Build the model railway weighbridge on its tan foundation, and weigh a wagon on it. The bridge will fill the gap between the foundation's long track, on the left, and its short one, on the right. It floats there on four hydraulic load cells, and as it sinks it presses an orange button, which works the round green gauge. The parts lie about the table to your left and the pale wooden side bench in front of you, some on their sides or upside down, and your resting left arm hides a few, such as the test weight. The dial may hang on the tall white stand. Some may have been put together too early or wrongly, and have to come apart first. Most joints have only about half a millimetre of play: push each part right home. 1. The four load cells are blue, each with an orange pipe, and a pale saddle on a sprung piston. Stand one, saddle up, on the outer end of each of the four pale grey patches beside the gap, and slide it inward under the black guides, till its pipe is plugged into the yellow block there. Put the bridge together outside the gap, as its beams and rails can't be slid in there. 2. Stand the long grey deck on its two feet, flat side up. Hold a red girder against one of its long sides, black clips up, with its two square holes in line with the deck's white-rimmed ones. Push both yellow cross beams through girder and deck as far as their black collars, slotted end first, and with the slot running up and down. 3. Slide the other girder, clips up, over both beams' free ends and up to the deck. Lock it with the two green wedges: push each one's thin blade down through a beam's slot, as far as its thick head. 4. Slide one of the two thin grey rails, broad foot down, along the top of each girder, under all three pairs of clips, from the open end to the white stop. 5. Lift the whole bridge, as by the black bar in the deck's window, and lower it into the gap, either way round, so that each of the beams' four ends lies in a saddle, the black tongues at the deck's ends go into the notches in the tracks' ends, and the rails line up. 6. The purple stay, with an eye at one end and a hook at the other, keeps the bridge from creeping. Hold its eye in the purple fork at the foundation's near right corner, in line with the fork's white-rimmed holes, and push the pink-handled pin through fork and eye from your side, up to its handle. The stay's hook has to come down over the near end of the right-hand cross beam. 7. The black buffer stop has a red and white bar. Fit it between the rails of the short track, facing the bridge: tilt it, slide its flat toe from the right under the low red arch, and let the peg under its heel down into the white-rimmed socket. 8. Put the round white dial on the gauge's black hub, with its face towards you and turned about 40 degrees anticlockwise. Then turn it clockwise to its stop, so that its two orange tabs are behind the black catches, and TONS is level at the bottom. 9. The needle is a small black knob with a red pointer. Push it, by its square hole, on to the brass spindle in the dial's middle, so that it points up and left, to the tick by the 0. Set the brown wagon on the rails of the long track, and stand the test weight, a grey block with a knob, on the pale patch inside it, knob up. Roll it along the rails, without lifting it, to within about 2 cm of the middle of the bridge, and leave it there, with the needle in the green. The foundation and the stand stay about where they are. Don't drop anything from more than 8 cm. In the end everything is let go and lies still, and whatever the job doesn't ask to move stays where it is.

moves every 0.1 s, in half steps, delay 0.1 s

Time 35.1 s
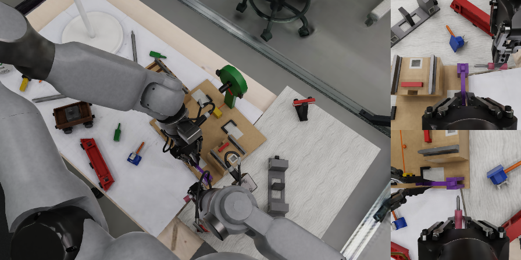C568 R491747298474593526560536428014e590683228 L500745319523593472424499435007e408619334

R504508485491502493500e498482527 L481460483512506490494
R504506485491502493500e499478531 L464482468521510480494
R506506487490500491500 L453496441519510479494
R506508485491500493500 L458500442520512476494
R504508485491500493500 L462500442520510476494
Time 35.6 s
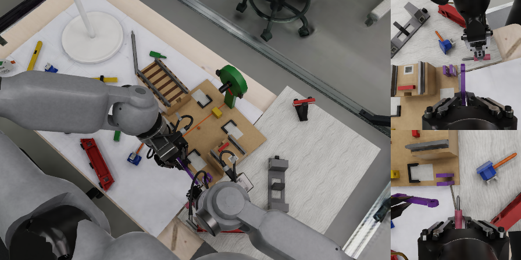C568 R493748294480596518561526425014e589679233 L492739314532593485420519444008e384629314

R505508483489502494500e494484525 L464500445520508476494
R501510492493500495500e497484521 L459500448520508476494
R504514499 L453504449521508478494
R502514500 L451518452519508483494
R502514498498502500500 L454530455515508483494
